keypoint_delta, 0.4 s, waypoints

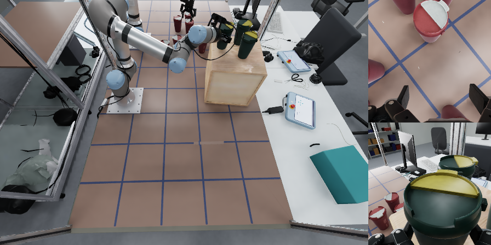R 248 565 913, 61 43 67, 74 1 -68, 79. L 32 774 1474, -17 96 -24, -81 0 58, 88. Camera 993, 1 87 48, 100 -1 0

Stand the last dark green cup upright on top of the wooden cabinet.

R506502499534500470473499524 L500500500496500503504500497
